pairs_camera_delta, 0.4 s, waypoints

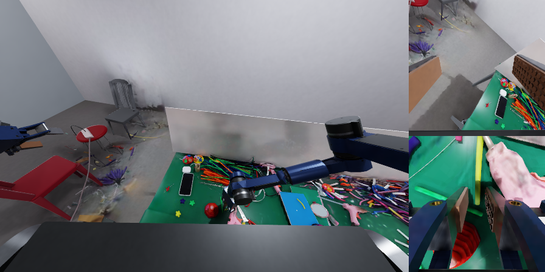R 128 407 740, -1 74 68, 47 60 -65, 20. L -525 6 447, 0 -5 100, 86 -52 -2, 75. Base. Camera 822, 1 -74 -67

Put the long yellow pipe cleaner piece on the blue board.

R: position x=+0 y=+6 z=+4 grip=-3 | L: position x=+0 y=+0 z=+0 | base forward=+0 left=+0 turn_left=+0.0
